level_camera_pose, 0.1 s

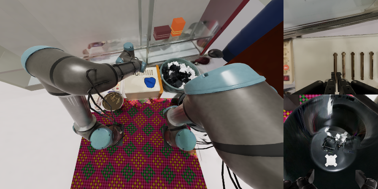R 582 653 151, 0 100 -1, 10 1 100, 87. L -95 719 547, 3 100 -2, 100 -2 2, 6. Camera 747, -1 93 38, 100 1 0
R645663288500600499510501600087 L476680387503600498600498502006

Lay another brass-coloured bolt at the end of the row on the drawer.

R646663288500600499510501600088 L476680387502600498600498502000
